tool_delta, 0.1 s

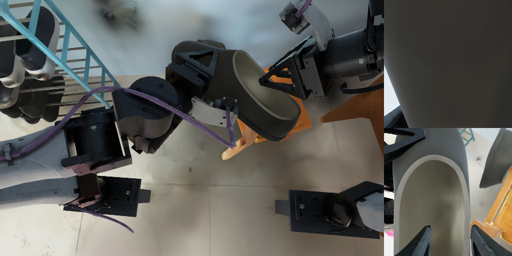R 110 349 200, -71 68 18, 57 41 71, 35. L 1 362 232, 55 26 80, -19 97 -18, 54. Camera 1079, -8 95 30, 100 8 0

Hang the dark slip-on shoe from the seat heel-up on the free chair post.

R481512465497493504500 L499499498500500500459
